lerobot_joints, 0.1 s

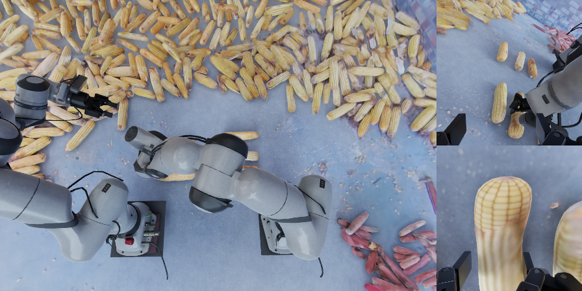R joints 71 52 -10 -92 2 129 -26, 307 194 27, -1 -28 -96, 100 -4 0, 59. L joints 66 38 -36 -106 -25 92 105, 470 426 260, -16 -89 -42, -86 -8 50, 77. Camera -9 -48 1165, 32 0 -95, -1 -100 0
{"right_j1.pos": 70.9, "right_j2.pos": 52.4, "right_j3.pos": -10.3, "right_j4.pos": -92.0, "right_j5.pos": 2.3, "right_j6.pos": 128.7, "right_j7.pos": -26.5, "right_grip.pos": 67, "left_j1.pos": 65.8, "left_j2.pos": 37.9, "left_j3.pos": -36.0, "left_j4.pos": -106.1, "left_j5.pos": -25.3, "left_j6.pos": 92.1, "left_j7.pos": 104.6, "left_grip.pos": 88}

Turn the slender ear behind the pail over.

{"right_j1.pos": 70.3, "right_j2.pos": 55.1, "right_j3.pos": -9.7, "right_j4.pos": -88.9, "right_j5.pos": 2.7, "right_j6.pos": 129.3, "right_j7.pos": -26.4, "right_grip.pos": 20, "left_j1.pos": 65.8, "left_j2.pos": 37.9, "left_j3.pos": -36.0, "left_j4.pos": -106.1, "left_j5.pos": -25.3, "left_j6.pos": 92.1, "left_j7.pos": 104.6, "left_grip.pos": 88}
